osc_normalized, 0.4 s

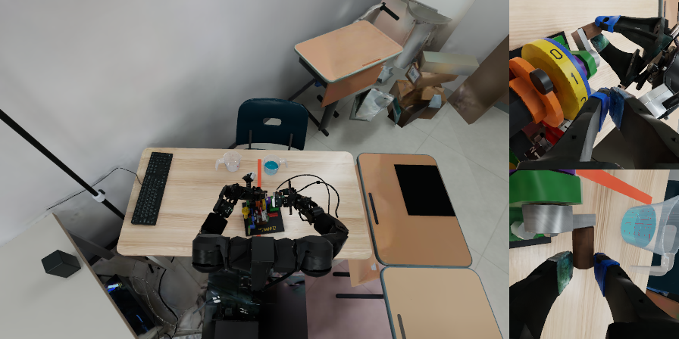R 381 -104 81, 57 44 -69, 74 11 67, 17. L 332 -29 154, 21 -75 -63, -15 -66 73, 0. Camera -172 31 1268, 50 0 -87, 3 -100 2

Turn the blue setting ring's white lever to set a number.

[0.000, 0.000, 0.000, 0.000, 0.000, 0.000, 1.00, -0.110, -0.018, -0.028, 0.000, -0.002, 0.001, 1.00]
